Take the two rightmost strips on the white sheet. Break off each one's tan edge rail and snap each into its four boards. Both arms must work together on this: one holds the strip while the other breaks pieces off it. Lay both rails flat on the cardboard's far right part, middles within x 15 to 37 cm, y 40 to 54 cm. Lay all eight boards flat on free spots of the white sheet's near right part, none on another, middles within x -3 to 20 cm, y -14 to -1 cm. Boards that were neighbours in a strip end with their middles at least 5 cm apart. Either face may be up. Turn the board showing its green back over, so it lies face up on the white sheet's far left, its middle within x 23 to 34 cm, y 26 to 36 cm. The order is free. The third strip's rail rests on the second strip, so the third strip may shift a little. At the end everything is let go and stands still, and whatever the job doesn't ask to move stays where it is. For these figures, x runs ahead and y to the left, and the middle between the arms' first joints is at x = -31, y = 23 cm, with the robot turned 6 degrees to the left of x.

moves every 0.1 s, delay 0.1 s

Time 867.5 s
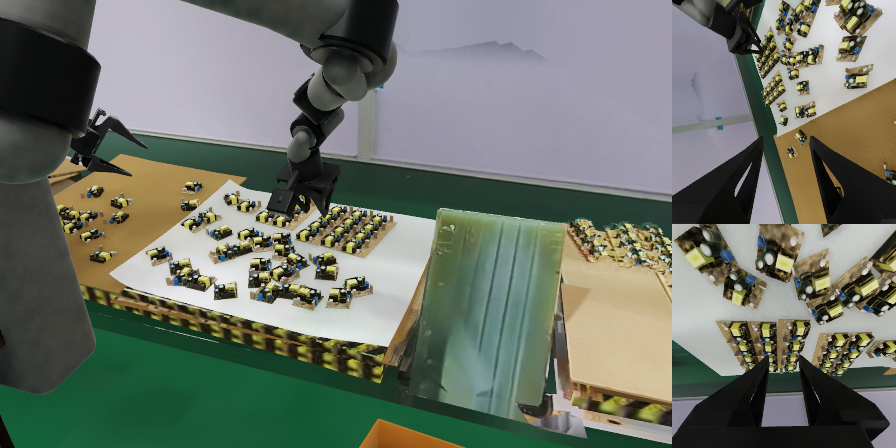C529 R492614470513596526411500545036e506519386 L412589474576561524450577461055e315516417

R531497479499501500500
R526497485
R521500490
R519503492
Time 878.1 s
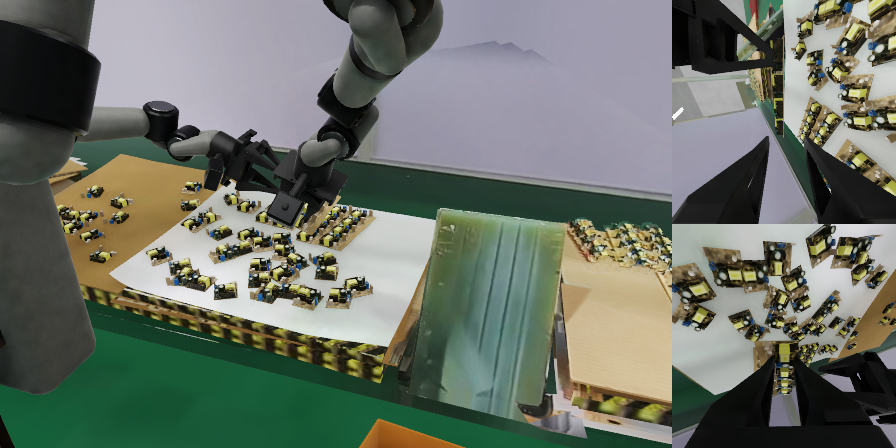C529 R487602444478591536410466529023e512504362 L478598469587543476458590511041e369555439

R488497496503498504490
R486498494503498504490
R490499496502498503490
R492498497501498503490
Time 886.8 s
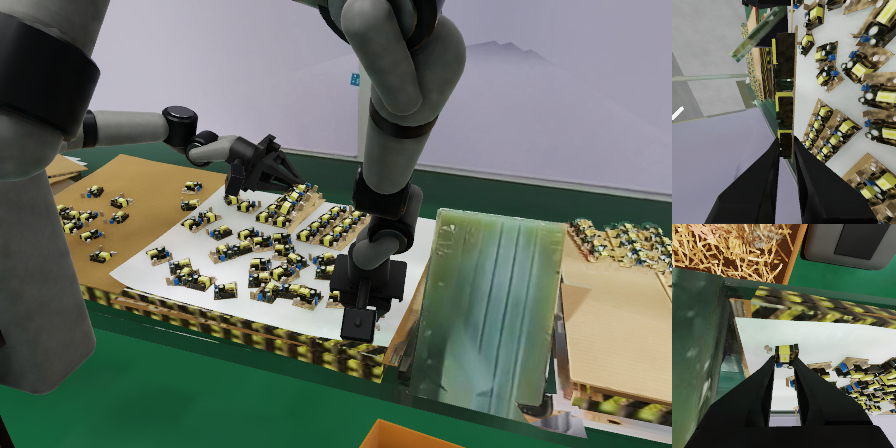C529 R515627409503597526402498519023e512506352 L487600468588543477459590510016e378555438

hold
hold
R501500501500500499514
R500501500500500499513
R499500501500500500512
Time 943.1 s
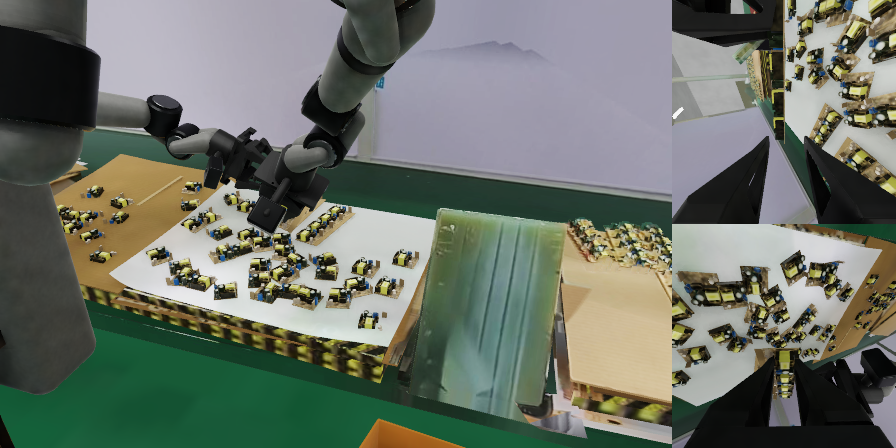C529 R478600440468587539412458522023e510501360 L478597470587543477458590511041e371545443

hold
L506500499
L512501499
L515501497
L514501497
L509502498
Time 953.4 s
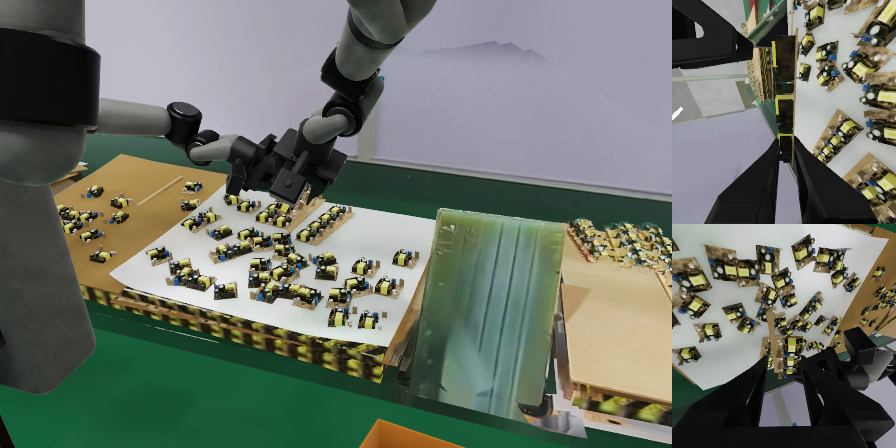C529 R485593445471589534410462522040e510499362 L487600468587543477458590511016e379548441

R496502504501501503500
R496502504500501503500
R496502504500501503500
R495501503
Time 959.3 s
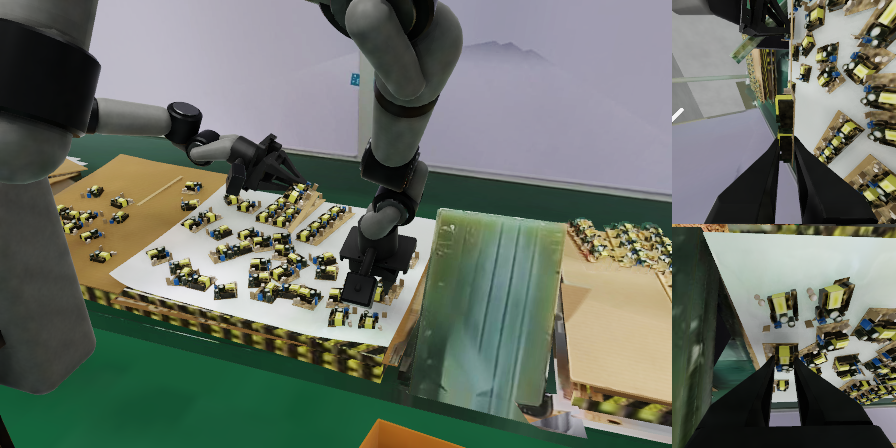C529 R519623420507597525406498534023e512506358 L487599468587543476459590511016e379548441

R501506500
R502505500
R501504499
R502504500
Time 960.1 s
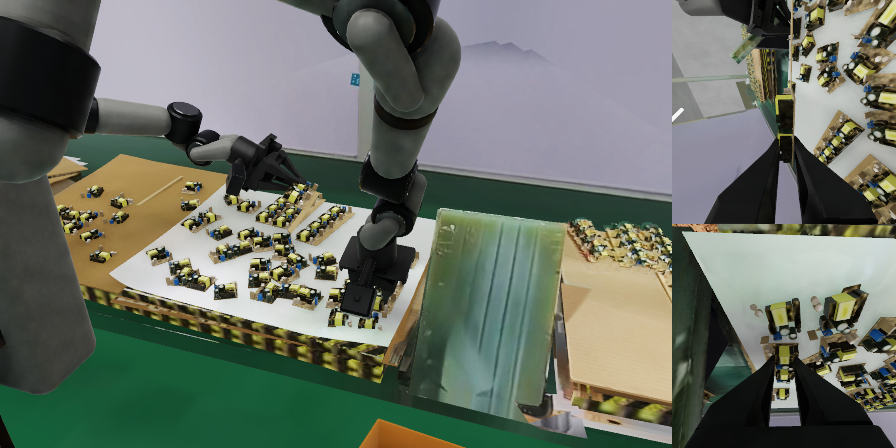C529 R519627420507597524406498534023e512509360 L487599468587543476459590511016e379548441

hold
hold
R501500500500500499514
R501500500500500499513
R500500500500500499512
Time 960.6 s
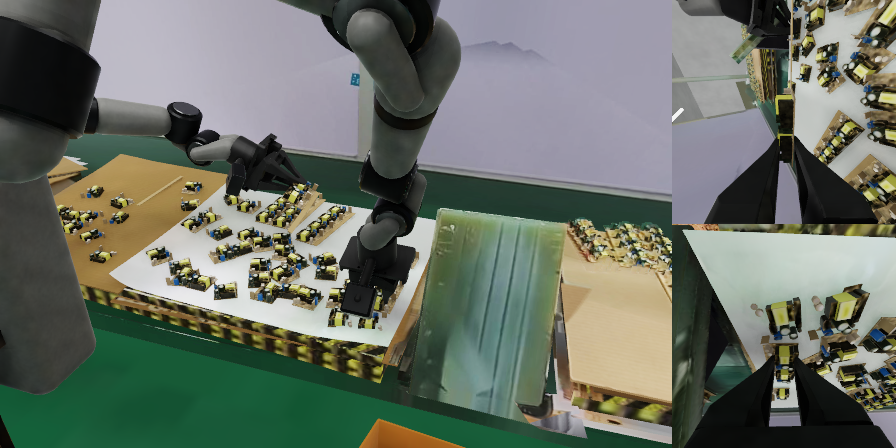C529 R519627420507597525406498534028e512509360 L487599468587543476459590511016e379548441

hold
hold
hold
hold
R500487500
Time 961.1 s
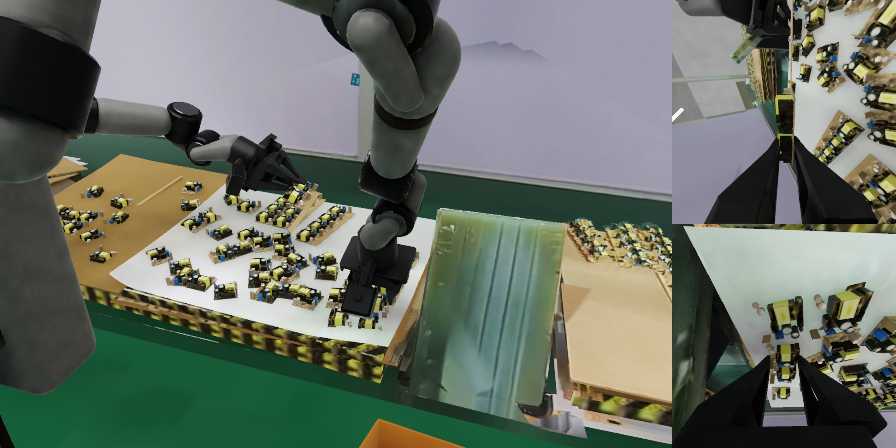C529 R520627420508597525406499534034e512508359 L487599468587543476459590511016e379548441

R500475500
R497461505501499504507
R496454509502499507507
R488456515503499509505
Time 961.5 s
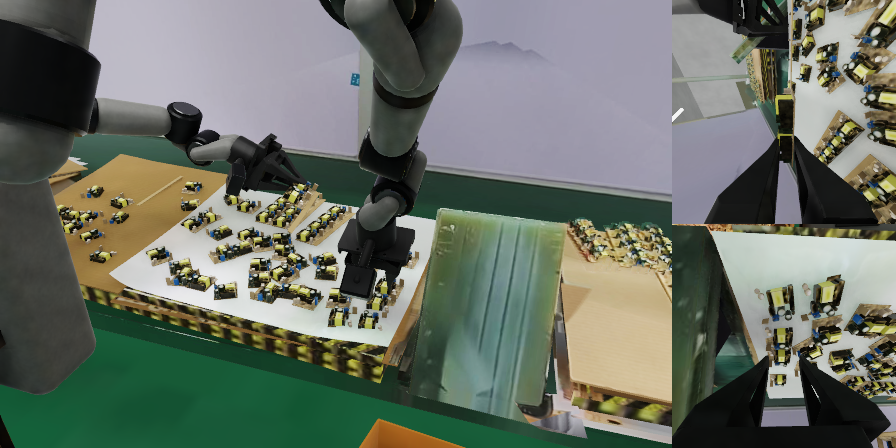C529 R518617421505597525406497533038e511503357 L487599468587543476459590511016e379548441

R485460521504499508500
R476467526503498509500
R471470531503498510500
R470476533503498508500
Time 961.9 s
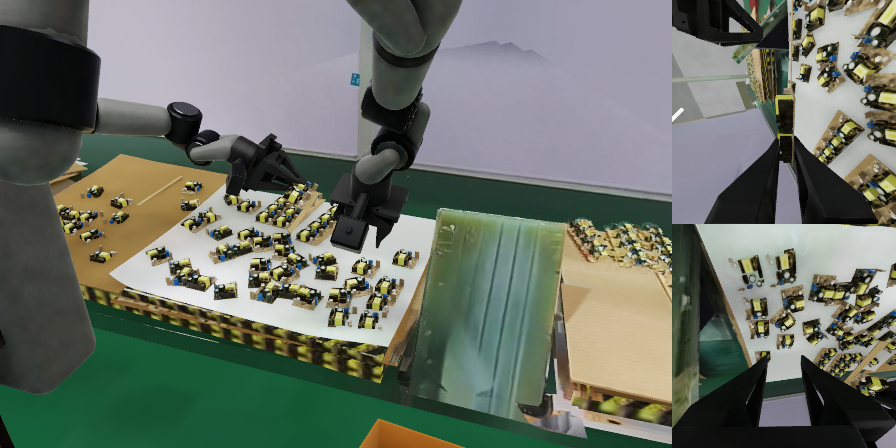C529 R512603430495596529406485532041e510498355 L487599468587543476459590511016e379548441

R470481530502497507500
R474486524501498507500
R477486525501498506500
R479486525501499506500
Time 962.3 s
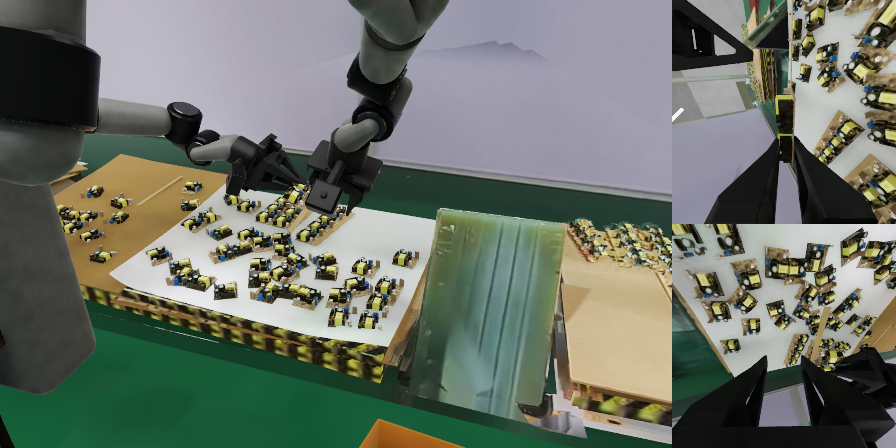C529 R501596442484593532408474528041e510499360 L487599468587543476459590511016e379548441

R479486525501499505500
R480490522501499505500
R483494518502499505500
R486497514501499505500
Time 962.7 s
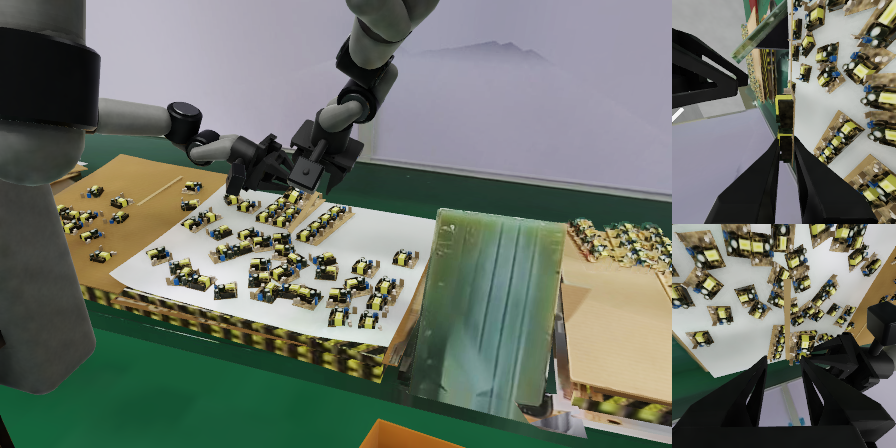C529 R493591451477591534409467526041e510500365 L487599468587543476459590511016e379548441

R489497511501499504500
R492499506500499503500
R493503503499499504500
R494506503500500504500
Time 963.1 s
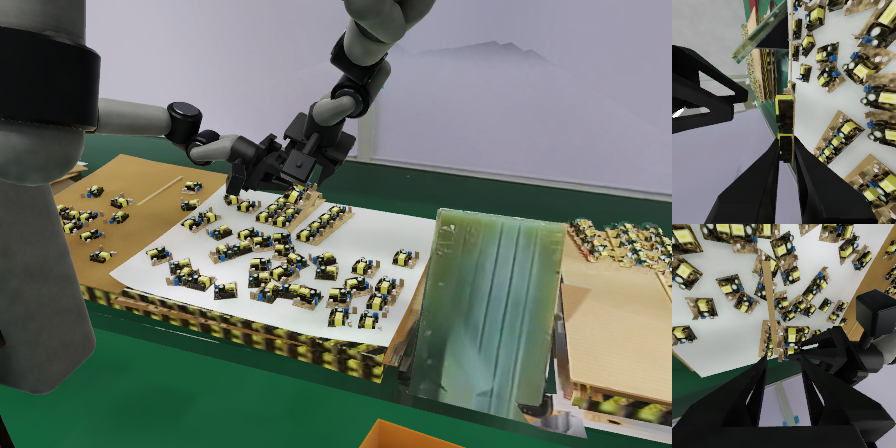C529 R490590456474590535410464524041e510501368 L487599468587543476459590511016e379548441

R492506502500500504500
R493505502500499504500
R494504503501499504500
R496504503501500503500
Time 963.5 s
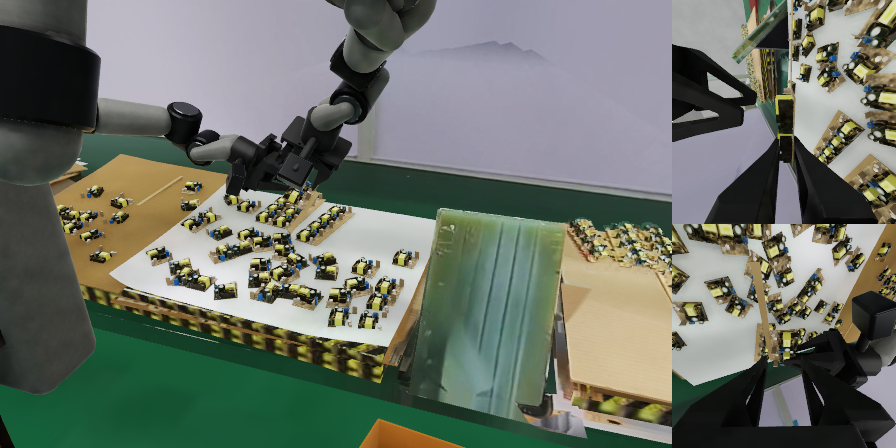C529 R487592457470589535411460523041e510503370 L487599468587543476459590511016e379548441

R496504502
R496504503500500502500
R498503502
hold
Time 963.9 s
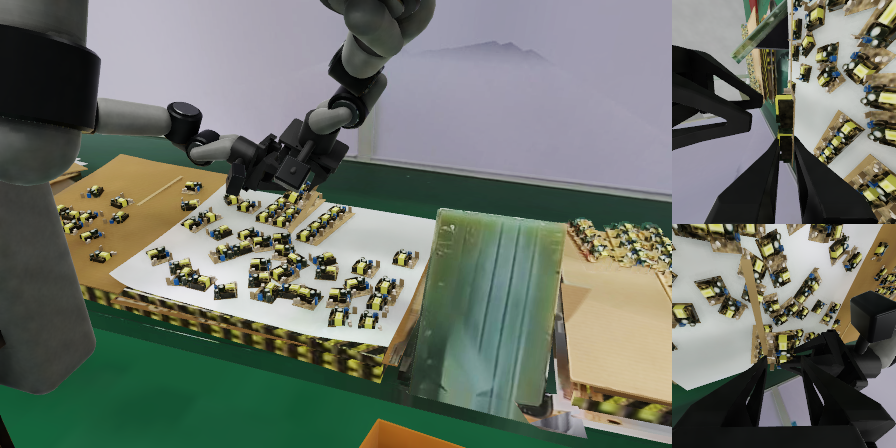C529 R485593457468588536412459523041e510504371 L487599468587543476459590511016e379548441

hold
hold
hold
hold
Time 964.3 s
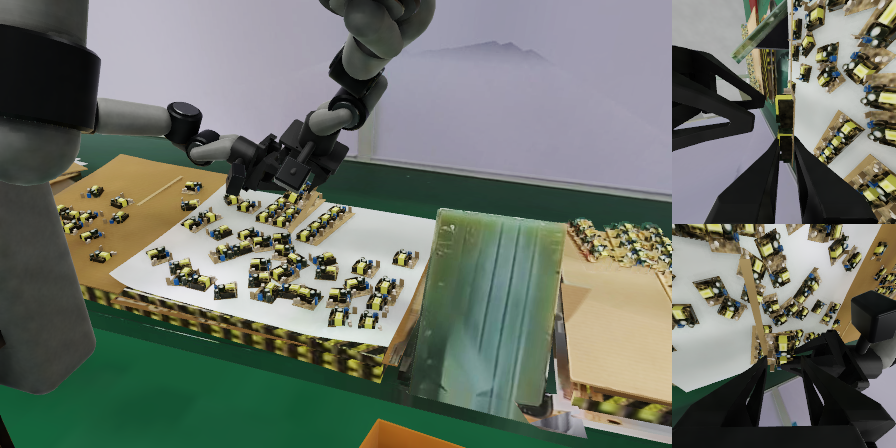C529 R485593458467588536412458523041e510505371 L487599468587543476459590511016e379548441

hold
hold
R498504501
R497509502
R495512503
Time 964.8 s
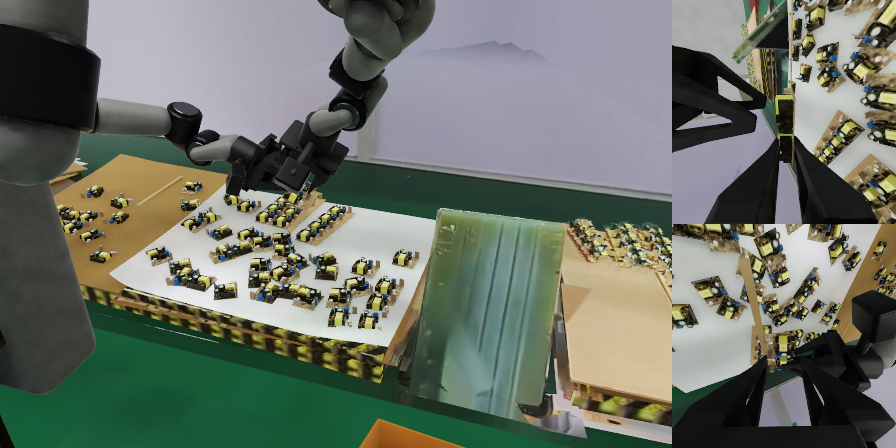C529 R485594458467587535412458523041e510505372 L487599468587543476459590511016e379548441

R496511504
R497508504
R499506503
R499504502
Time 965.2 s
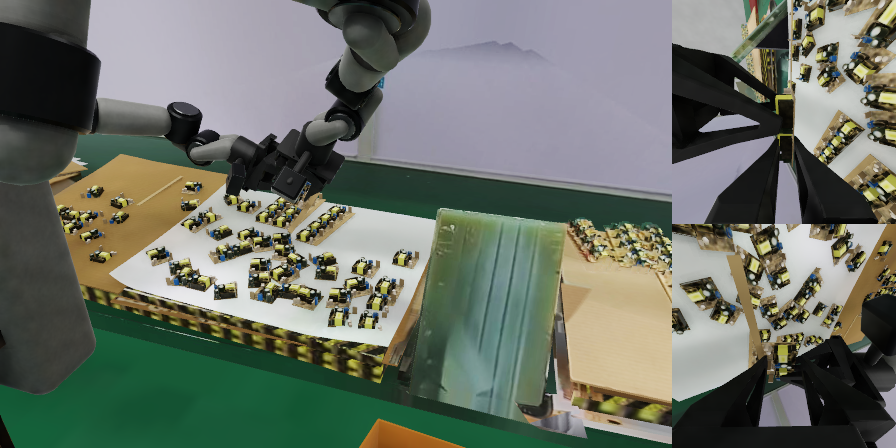C529 R483598459467587535413457523041e510508374 L487599468587543476459590511016e379548441

R500502502
R501501501500500500460
R502500501500500500460
R500500500500500500473
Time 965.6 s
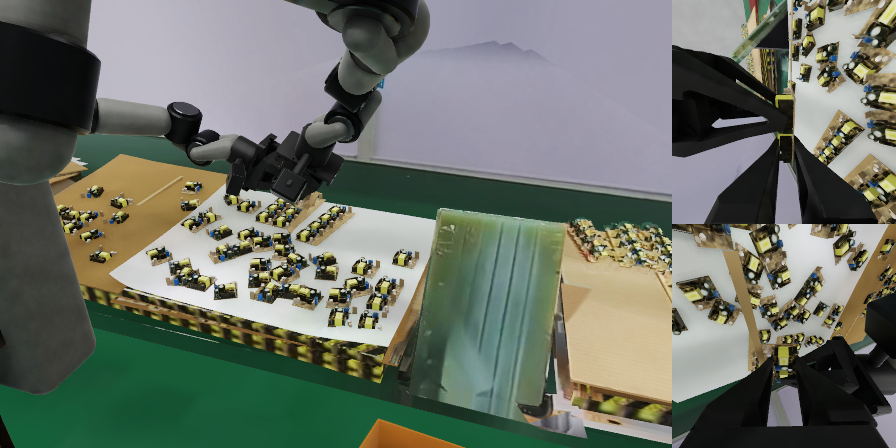C529 R484599459467587535412457523025e510509374 L487599468587543477459590511016e379548441

R499499501500501500478
R499499500500500500478
R499499500500500500478
R498499495
R497498490
R496496487
R495497485
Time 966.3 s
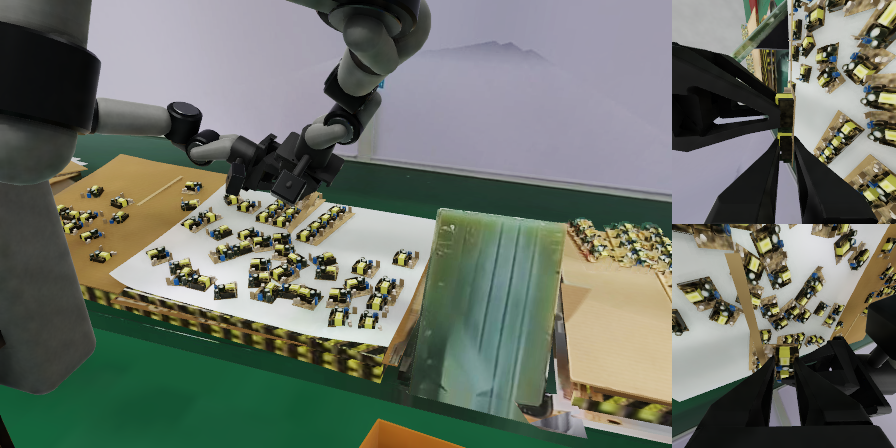C529 R483599458467587536413457523023e510508373 L487599468587543476459590511016e379548441

R502486486
R512473490
R526483492500502496490
R532499493499502494490
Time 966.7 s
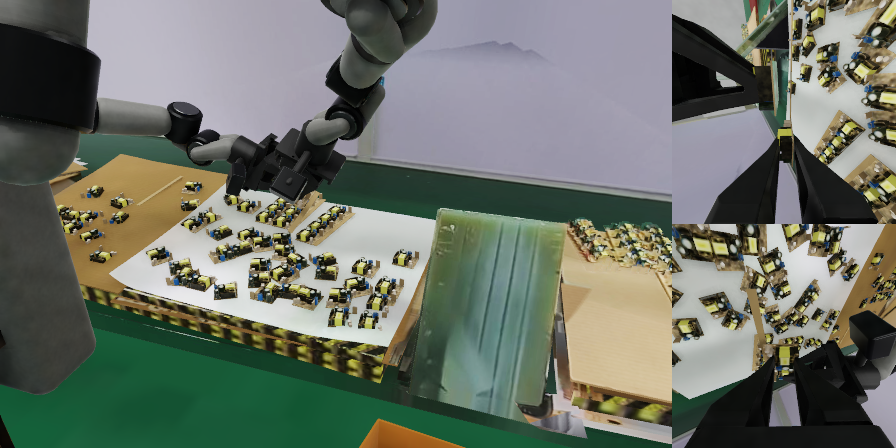C529 R485594453468588535412458524023e511504368 L488599468587543476459590511016e379548441

R528509492498502494490
R530512490497503494490
R532512489497503493490
R531512489497502493490
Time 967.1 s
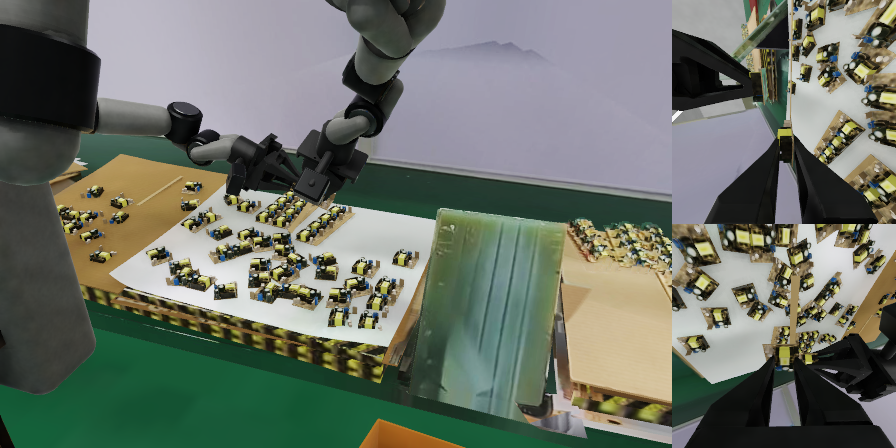C529 R496596451476591535410466526023e511503367 L488599468587543476459590511016e379548441

R532512489497502493490
R533513490497503493490
R531511491497503494490
R529513491497502494490
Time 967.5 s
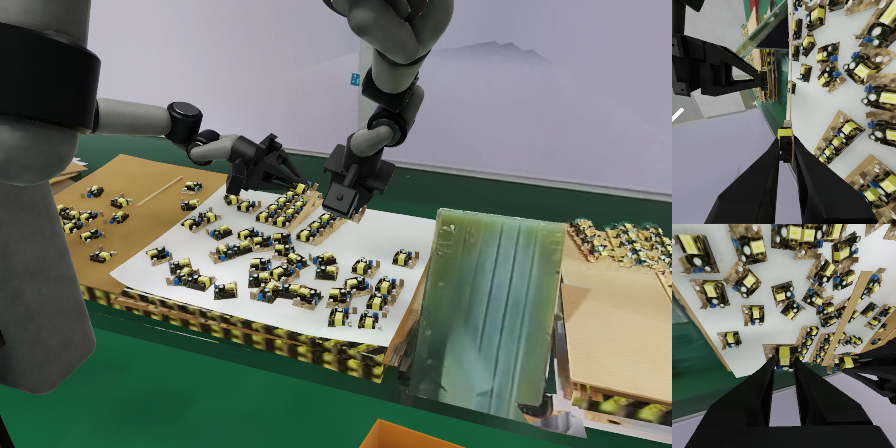C529 R509601448486594532408476530023e511504367 L488599468587543476459590511016e379548441

R531515491497502494490
R529517491497502494490
R523522492497503493490
R520526494497503492490
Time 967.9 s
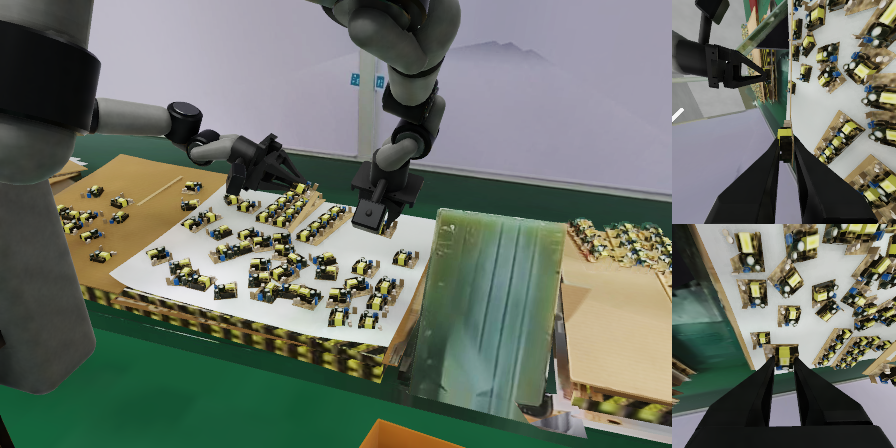C529 R522607444496596529407485534023e512507368 L488599468587543476459590511016e379548441

R513518496498502494490
R508518496498501495490
R507520498498502495490
R506522498498502495490
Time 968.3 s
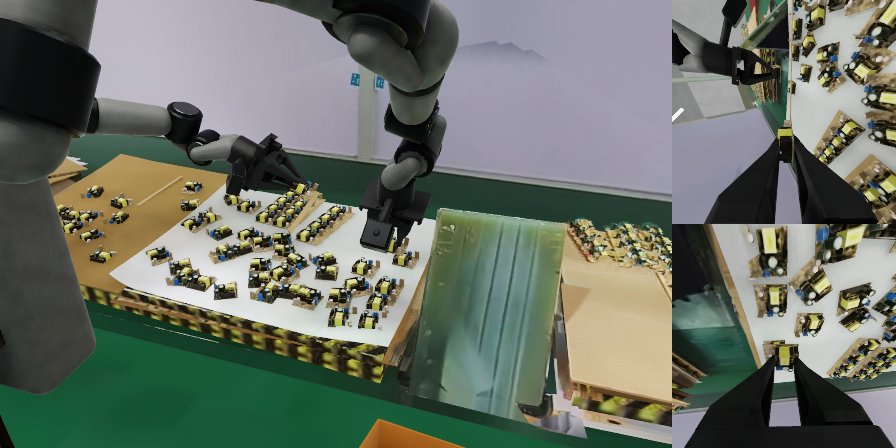C529 R527615443504596526407493537023e512511370 L488599468587543476459590511016e379548441

R503519496498501496490
R503511498499501497490
R503509499
R503510499
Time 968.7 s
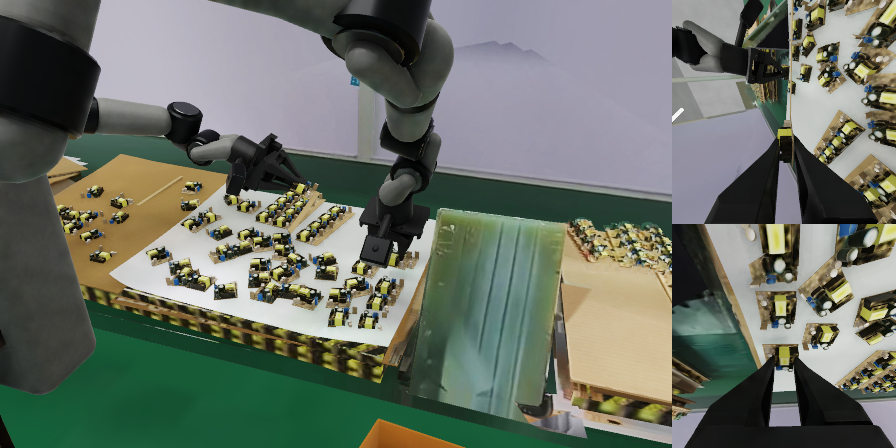C529 R528621442508597525408497538023e512514372 L488599468587543476459590511016e379548441

R501510499
R500507501
R501505502
R502503502
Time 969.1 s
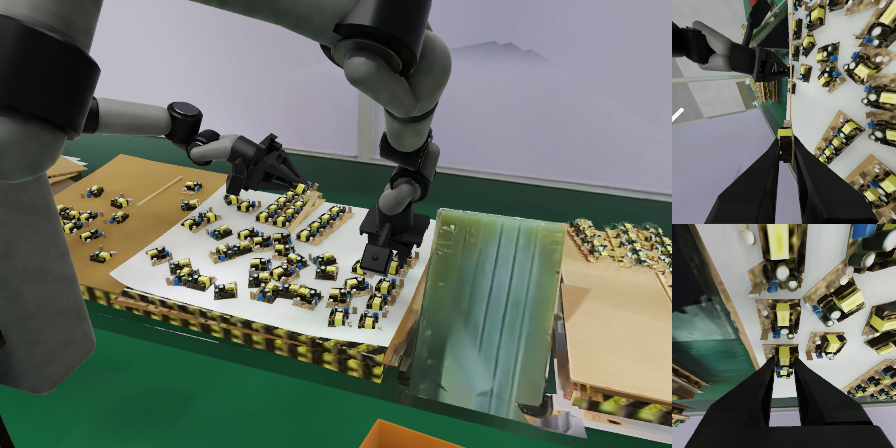C529 R528625442508597524408498539023e512516373 L488599468587543476459590511016e379548441

R501504500
R501505500
R501505501
R501502501
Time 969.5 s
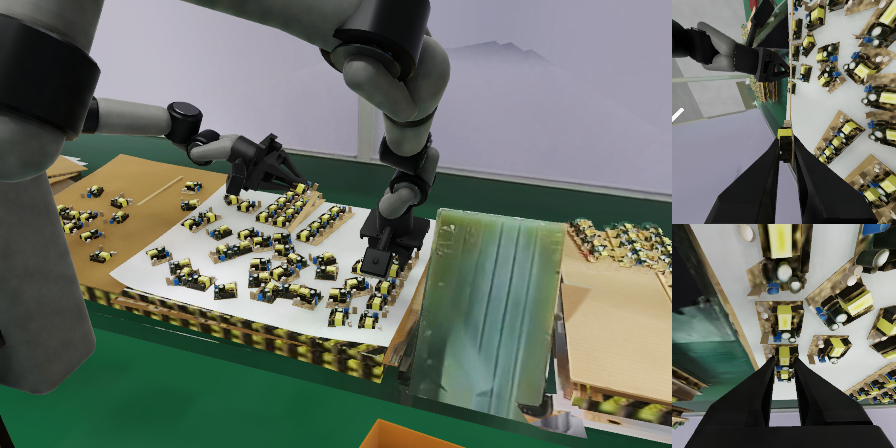C529 R528626442509597524408499539023e511518373 L488599468587543476459590511016e379548441

hold
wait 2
R501499501500500499514
R501499501500500499513
R500500501500500500512
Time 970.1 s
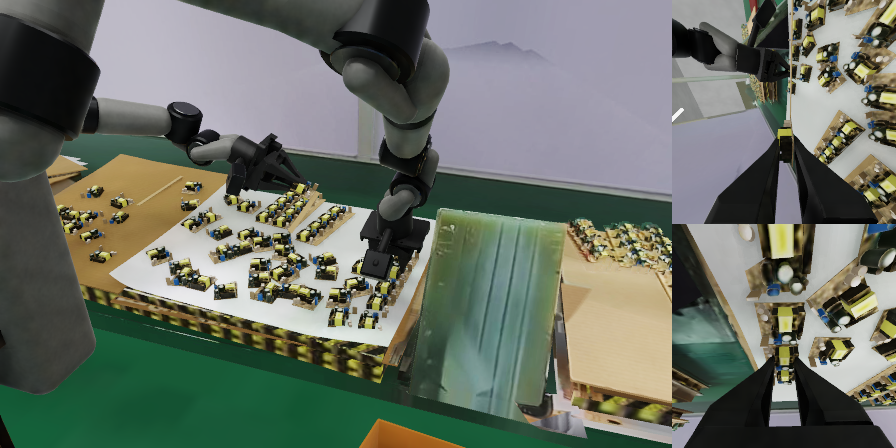C529 R528627442509597524408499539028e511518373 L488599468587543476459590511016e379548441

hold
hold
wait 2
R501488499499505502500
R500476499497509506500
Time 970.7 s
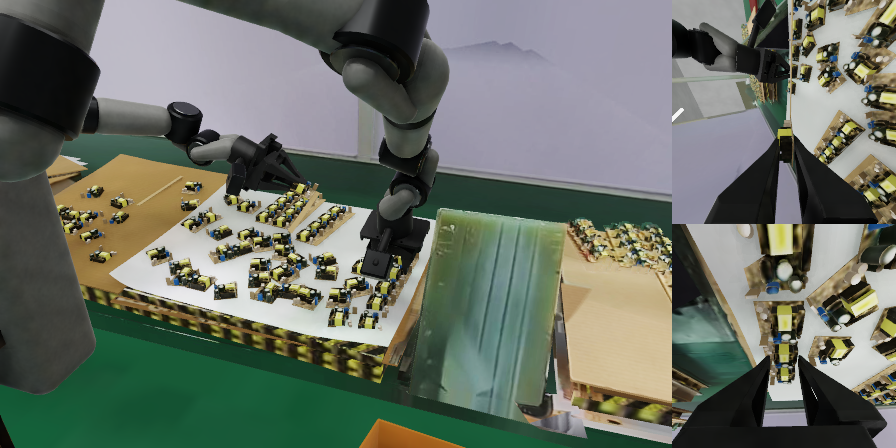C529 R528627442508597524408498540034e511518373 L488599468587543476459590511016e379548441

R499467503496513508519
R500464508496516508519
R497470507495516509511
R497474504494515509500
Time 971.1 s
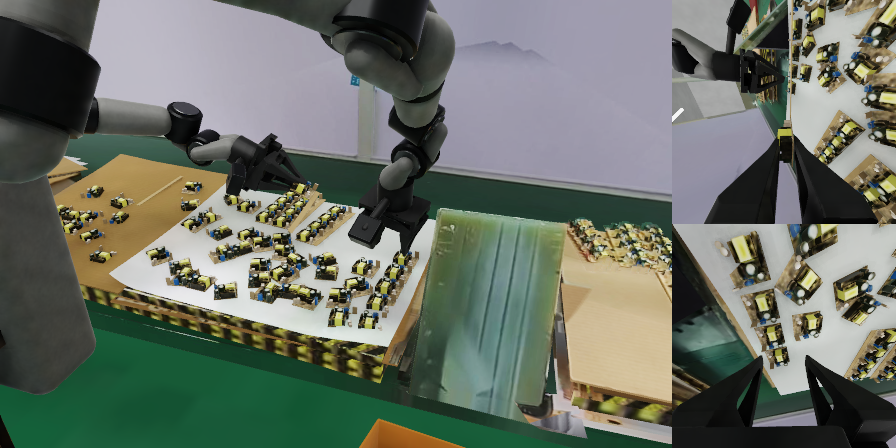C529 R526616444500598517418490557052e511513373 L488599468587543476459590511016e379548441

R494477507495515509500
R488478511496515510500
R484479512495515510500
R483480513495515510500
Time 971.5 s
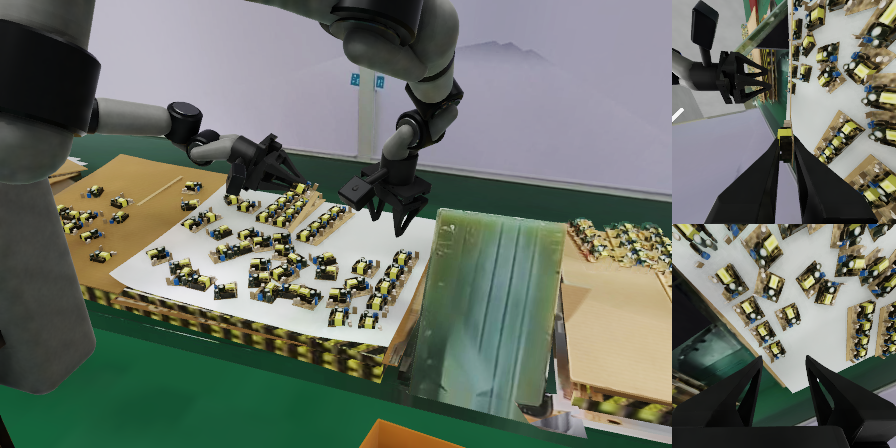C529 R523607446490599511435485575053e511511375 L488599468587543476459590511016e379548441

R480480516495515510500
R478481518495515510500
R477483518495515509500
R476484518495515509500
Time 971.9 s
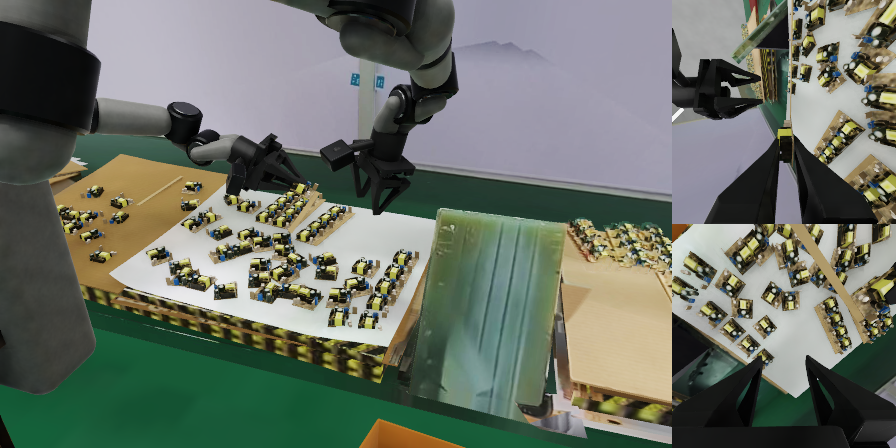C529 R515600453477597508456482588053e510509377 L488599468587543476459590511016e379548441

R475486515495515510500
R472486516495514511500
R473487516495514510500
R474488515495514509500
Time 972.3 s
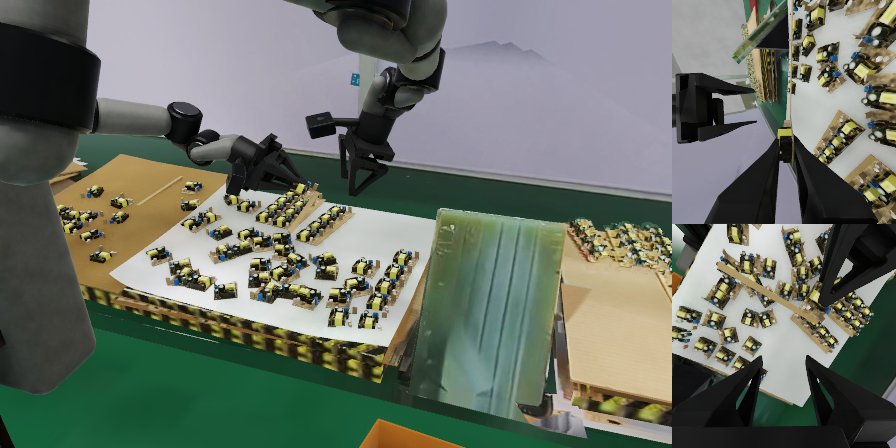C529 R506594460465593508481484597053e509508379 L488599468587543476459590511016e379548441

R481492509497507506500
R483495507496508507500
R483497507495511508500
R485498505497508506500
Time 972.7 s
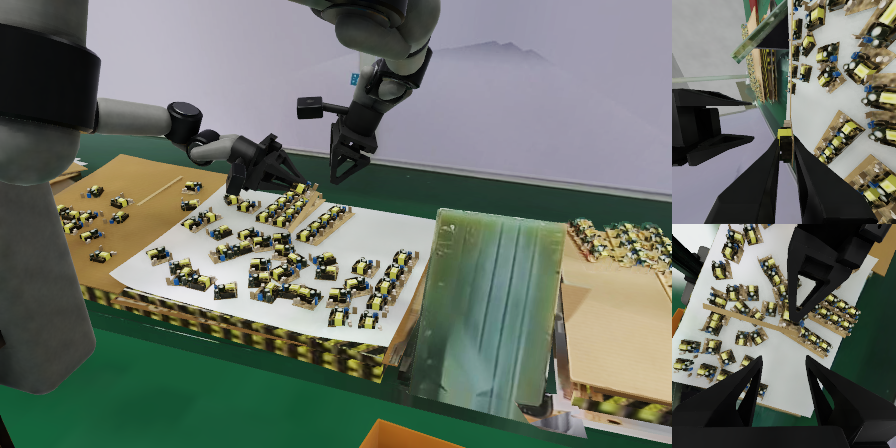C529 R500591464457590510498488599053e509508380 L488599468587543476459590511016e379548441

R485500504497508507500
R487503503496510508500
R488503502496509507500
R487505501497506506500
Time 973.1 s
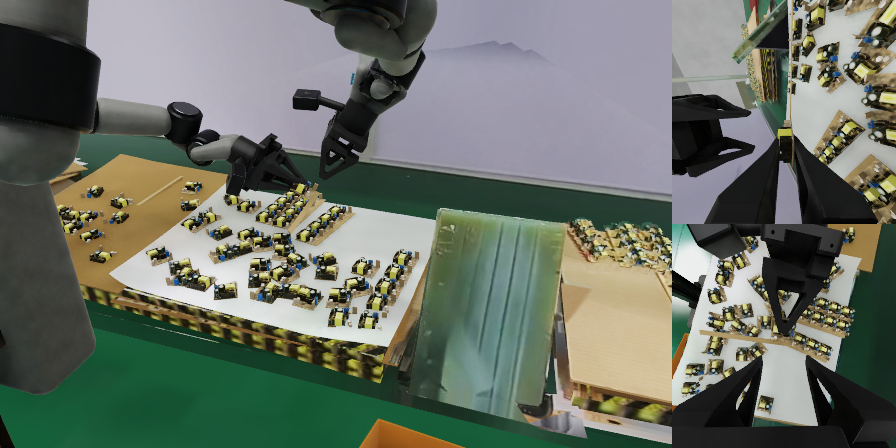C529 R496591466451586512512493599053e508508380 L488599468587543476459590511016e379548441

R489504501498505504500
R491505500499505504500
R491504500499505504500
R493505499498505504500
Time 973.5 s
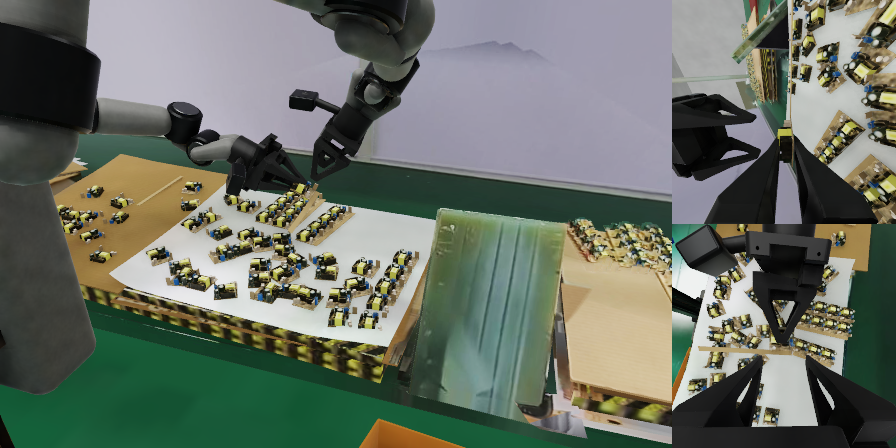C529 R493592467447584514520496598053e509509380 L488599468587543476459590511016e379548441

R493505499498505504500
R494504499498503503500
R495502499
R497501499
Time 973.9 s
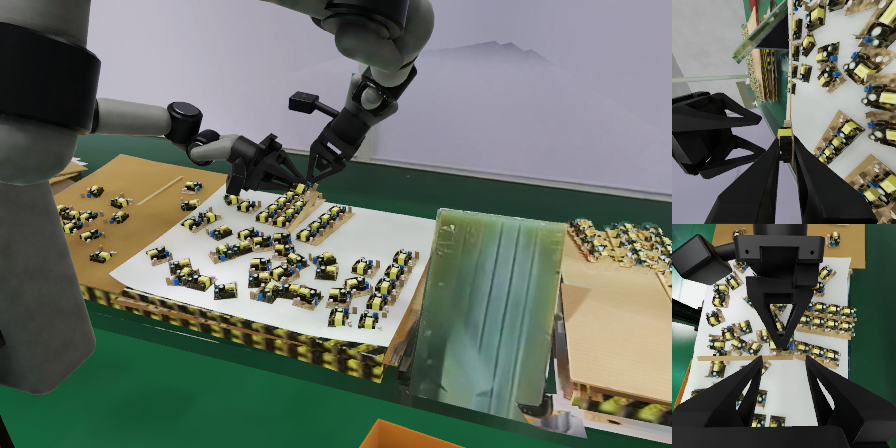C529 R492593468445582516525499597053e509510380 L488599468587543476459590511016e379548441

R497501499
R497501499
R497501499
R497501498
R497501498
R498501499
R498501499
R498501499
R497501498
R497501498
R498501499
R498501499
R498501498
R497501498
R498501499
R498501499
R498501498
R497501498
R498501498
R498501499
R498501498
R498501499
R498501499
R494505499
R491509499
R489509499
R490509499
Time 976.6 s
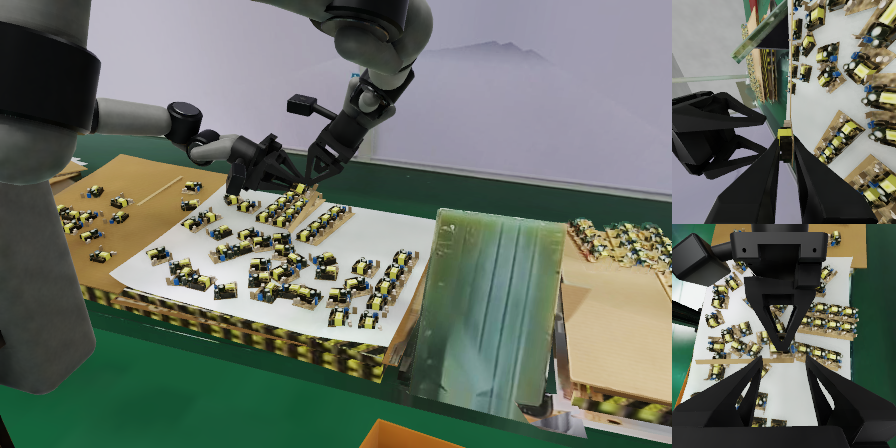C529 R490595468445582515526499597053e509511381 L488599468587543476459590511016e379548441

R492507500
R494506501
R494506500
R496505500
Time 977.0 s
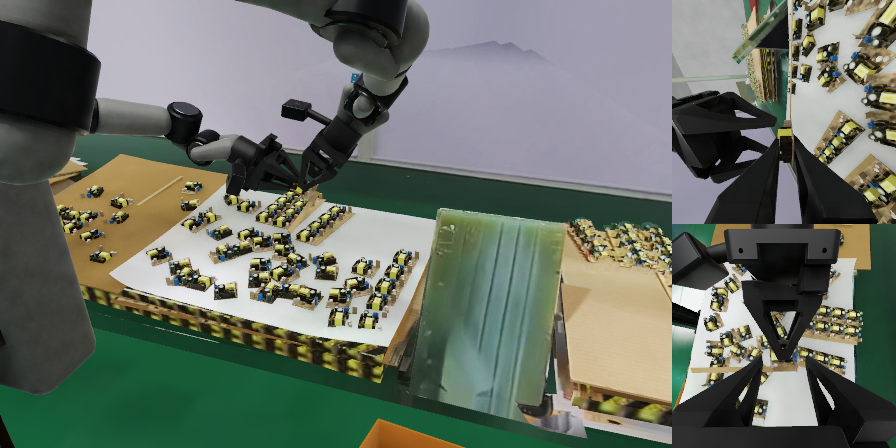C529 R488597468444581515526500597053e508512381 L488599468587543476459590511016e379548441

R497506500
R496506500
R496505500
R498503500
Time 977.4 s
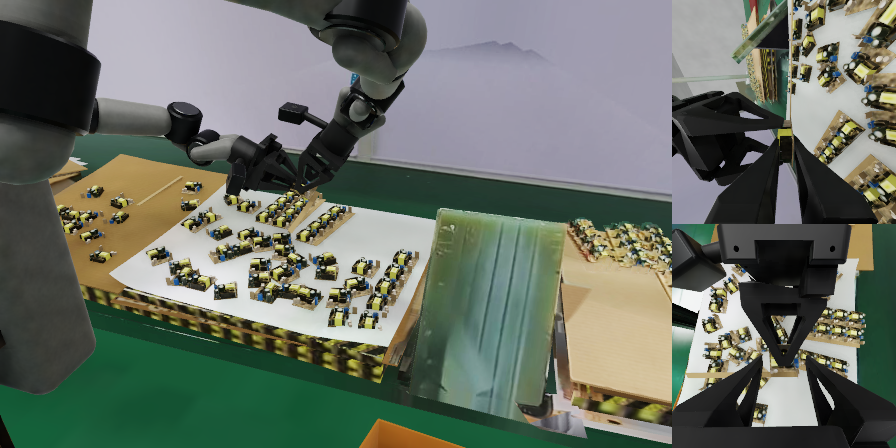C529 R486598468444581515525500597053e508513382 L488599468587543476459590511016e379548441

R499503500
R499503499500500499460
R499502499500501499460
R500502499500500500461
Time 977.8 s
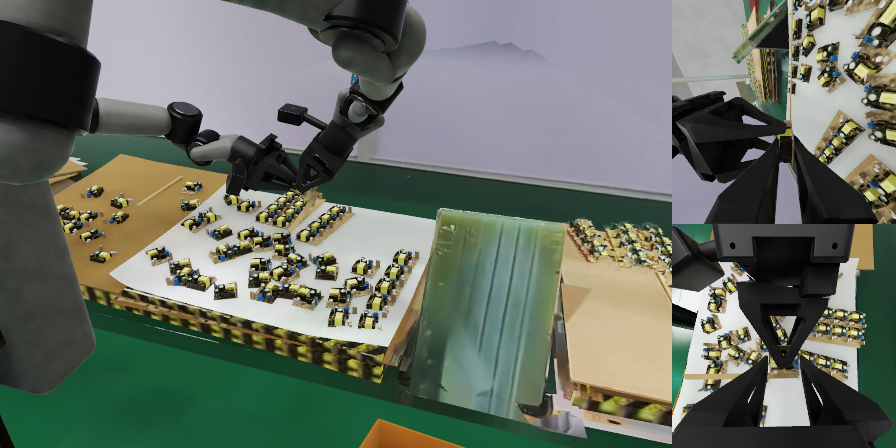C529 R486599468444582515526500597034e508513382 L488599468587543476459590511016e379548441

R499501500500500500472
R499501499500500500472
R499501499500500500472
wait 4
L500500500500500499515
L500500500500500499515
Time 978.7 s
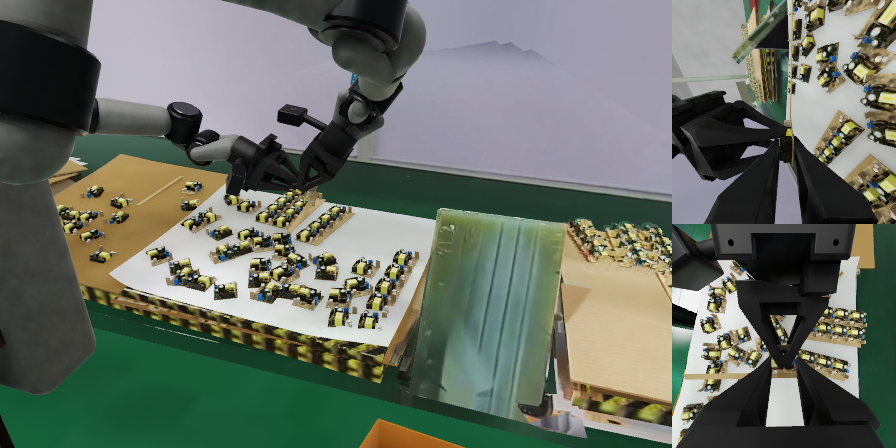C529 R486599468444582515526500597029e508513382 L487599468587543476459590511016e379548441

L500499501500500500513
hold
hold
hold
